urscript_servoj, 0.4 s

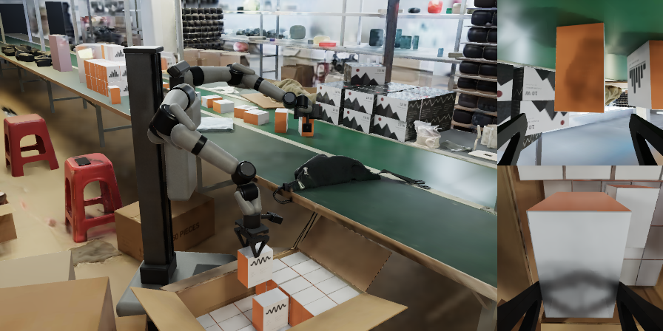R joints -55 81 -70 -93 30 41 -45, 330 -477 362, -2 0 -100, 64 -77 -1, 62. L joints -85 45 -88 -73 -45 27 -89, 516 452 576, 4 84 -55, -100 4 -1, 88. Camera 455 -1688 1092, -10 93 -34, 99 11 0
servoj([-0.9548, 1.4217, -1.2170, -1.6145, 0.5202, 0.7239, -0.7910]) # right
rq_move(81) # right
servoj([-1.4837, 0.7801, -1.5311, -1.2799, -0.7929, 0.4780, -1.5514]) # left
rq_move(5) # left

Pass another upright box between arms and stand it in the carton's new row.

servoj([-0.9501, 1.4075, -1.2070, -1.5964, 0.5247, 0.7281, -0.7913]) # right
rq_move(195) # right
servoj([-1.4885, 0.7207, -1.5627, -1.1616, -0.7027, 0.4654, -1.5161]) # left
rq_move(0) # left
